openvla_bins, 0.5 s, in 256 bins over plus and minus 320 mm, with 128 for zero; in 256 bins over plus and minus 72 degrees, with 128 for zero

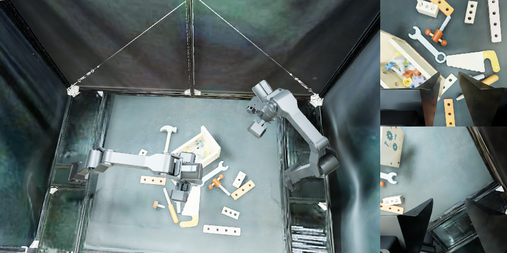R 293 -22 1277, -5 26 96, 62 -75 23, 53. L -3 213 1242, 34 34 88, -19 94 -29, 29. Camera 1373, -3 -38 -92

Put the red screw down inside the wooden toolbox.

128 128 128 128 128 128 157 89 164 143 128 106 143 85
